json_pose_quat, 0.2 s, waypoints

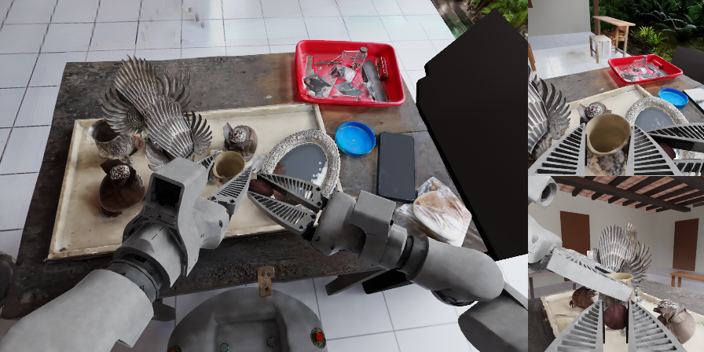R 401 -39 122, 54 84 -6, 84 -54 0, 29. L 437 10 138, 78 -40 -48, -46 -89 0, 54. Base. Camera 183 1 568, 47 -10 -87, -11 -99 5
{"right": {"position": [0.401, -0.039, 0.122], "rotation": [0.330, -0.638, -0.348, -0.602], "gripper": 0.029}, "left": {"position": [0.437, 0.010, 0.138], "rotation": [0.121, 0.835, -0.203, 0.497], "gripper": 0.054}, "base": [0.000, 0.000, 0.000]}

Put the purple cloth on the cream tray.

{"right": {"position": [0.404, -0.039, 0.122], "rotation": [0.329, -0.638, -0.347, -0.603], "gripper": 0.024}, "left": {"gripper": 0.036}}
